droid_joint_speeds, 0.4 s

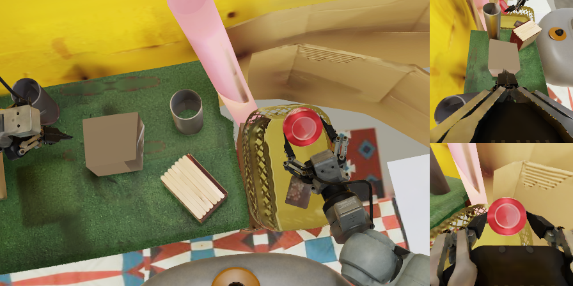R joints -71 40 -18 108 26 7 36, 414 -166 31, 92 21 -34, 27 -95 15, 77. L joints 122 22 -61 -90 -53 -12 55, 409 276 150, 1 -64 -77, -100 -2 0, 0. Camera 165 37 1111, 21 -2 -98, -10 -100 0

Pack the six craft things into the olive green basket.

[0.12, -0.31, -0.02, -0.25, -0.76, 0.34, -0.37, 0.29, 0.00, 0.00, 0.00, 0.00, 0.00, 0.00, 0.00, 1.00]
